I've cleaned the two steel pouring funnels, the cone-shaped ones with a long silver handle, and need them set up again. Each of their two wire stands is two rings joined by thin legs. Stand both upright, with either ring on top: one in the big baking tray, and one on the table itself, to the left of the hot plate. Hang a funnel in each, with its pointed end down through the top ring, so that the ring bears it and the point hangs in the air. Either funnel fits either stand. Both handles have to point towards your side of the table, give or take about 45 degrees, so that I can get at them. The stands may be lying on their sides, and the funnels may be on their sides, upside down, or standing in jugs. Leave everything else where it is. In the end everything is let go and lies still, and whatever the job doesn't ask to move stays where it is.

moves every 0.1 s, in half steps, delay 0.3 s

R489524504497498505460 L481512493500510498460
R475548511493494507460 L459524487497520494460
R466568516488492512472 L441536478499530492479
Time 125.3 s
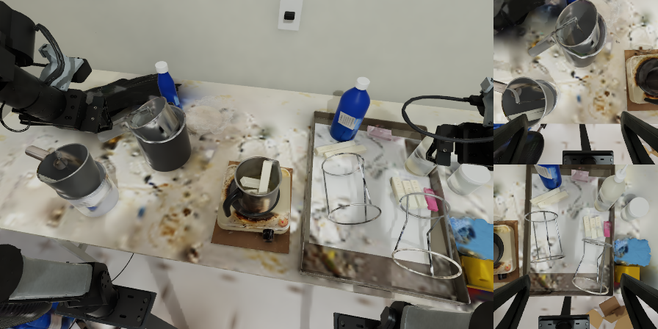C554 R595596329512588546598496482098 L416597351507589545599500485098

R461568521490490514492 L443536476503540491500
R463562529490492514500 L455540474508548488500
R462566535487490517500 L460540473512552488500
R461568542481490520500 L465544474516552487500
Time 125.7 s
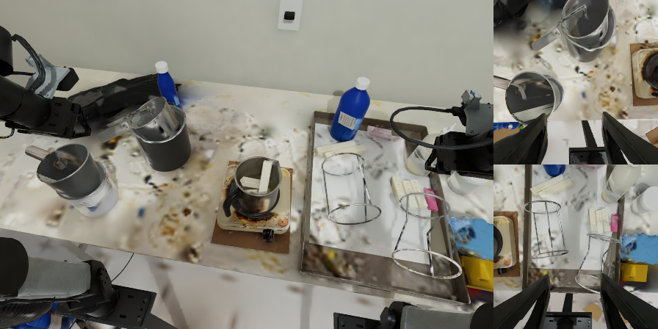C554 R592606330508592539599498485052 L405603348511590542598497481059

R463570543480490522500 L469546475518550489500
R464566547474490525500 L474552478520548488500
R465560551470490526500 L474554480522546488500
R467548553470490524500 L481546487525542489500
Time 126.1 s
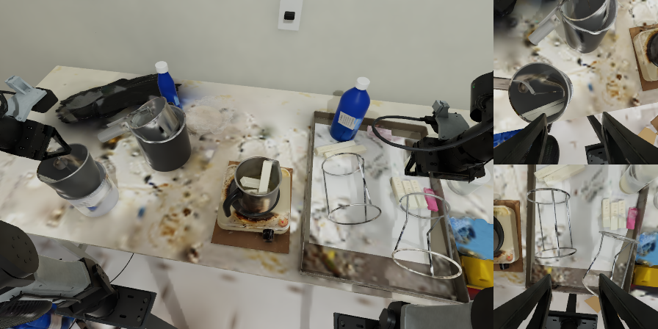C554 R587617335499596529599504490052 L395611343523588542593493465059

R469534544473490521500 L489534494525536491500
R472522525479492518500 L498518500521528494500
R474518513480494516500 L504510501519522494500
R475514507482494513500 L505508503515516493500
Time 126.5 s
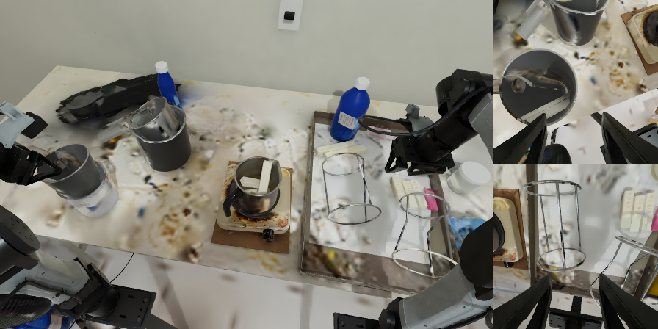C554 R585627346489598515599512493052 L389621339533584543586492449059

R475514507484494513500 L506508501512512490500
R476514504486494513500 L506506501510508490500
R477508498488494512500 L508502501508506490500
R479506496490496510500 L510500500506504491500
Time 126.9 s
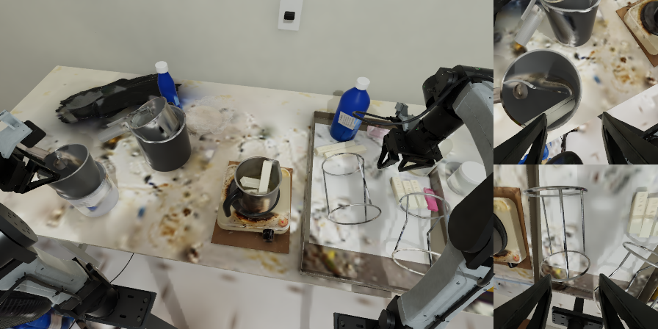C554 R584631350486599507599515494052 L387623339536582545581497442059

R477506498492494510500 L513496502504502489500
R478510500492494510500 L512496500504500489500
R478512502490496510500 L512496500502500489500
R480508500492496510500 L512496500502500489500
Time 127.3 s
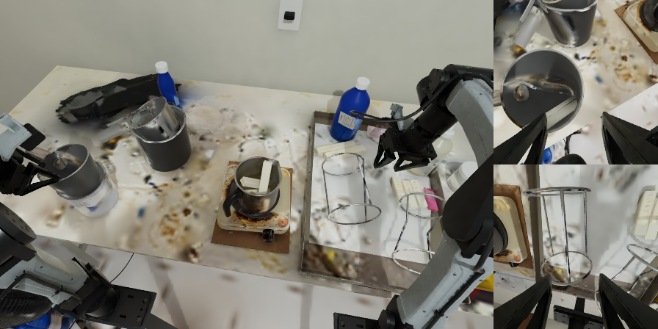C554 R583633351484599504598516494052 L387624340536581546580498440059

R481502495494496509500 L512498500502500489500
R482498493494496509500 L510498498501500492500
R482496491495498507500 L508500497499500494500
R484496493495498507500 L506498497
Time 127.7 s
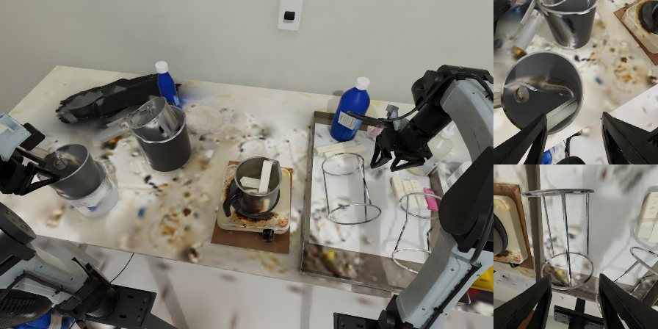C554 R582635352483598502598517495052 L387624340538580547580497440059

R484498491495498507500
R486498492495498507500
R491500494495498505500
R493500497
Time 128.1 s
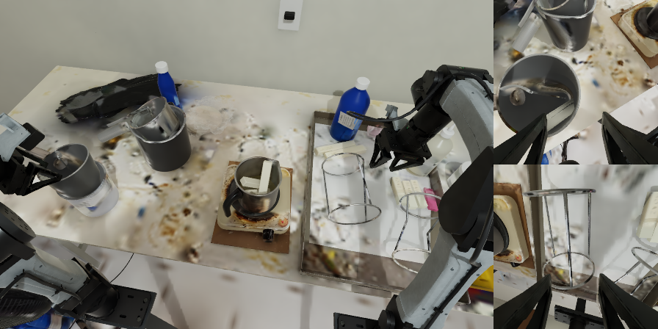C554 R581634352481598502598519495052 L389624340540579547580495440059

hold
hold
hold
hold
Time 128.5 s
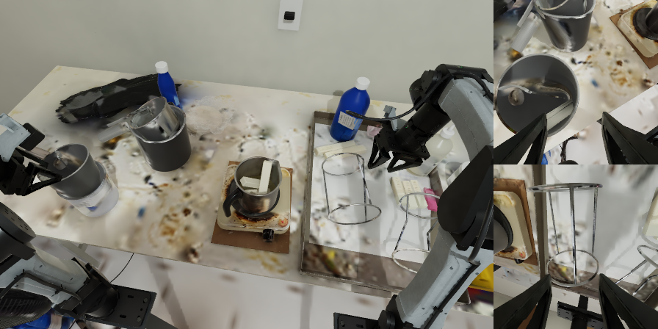C554 R580634351479598500598521495052 L389624340541579547580495440059

hold
R493516519502498500500
R484534535500496500500
R482558538
R488572535502500498500
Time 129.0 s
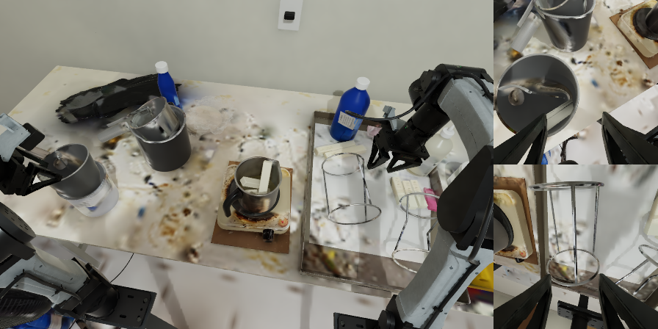C554 R580634351479598499598521496052 L389624340541579547580495440059

R492572522
R492572512502506498500
R492564510504506497500
R494554511504504497500
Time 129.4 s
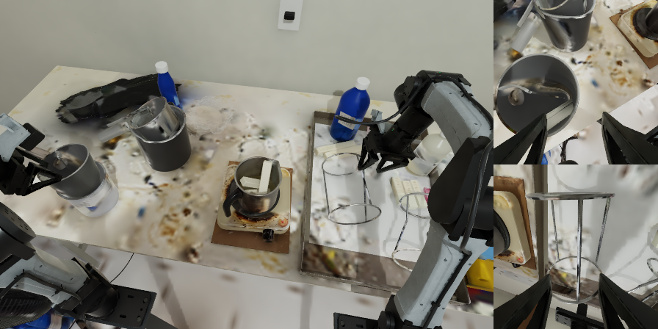C554 R577643355479598497598521499052 L389624340541579547580495440059

R498536511504504497500
R502522510504504497500
R503516506502504498460
R502514500500504498460
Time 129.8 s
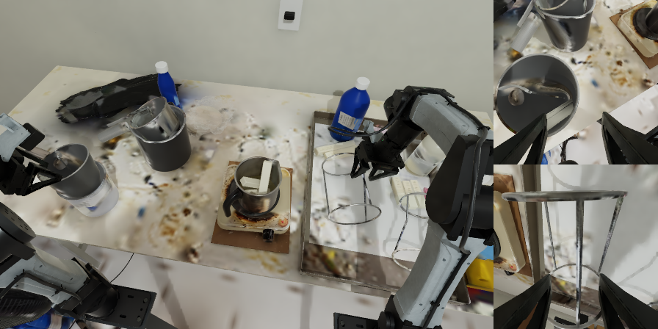C554 R575651356479598497598521498052 L389624340541579547580495440059

R502514498500504498466
R502514498498504498487
R502510498
R501510496
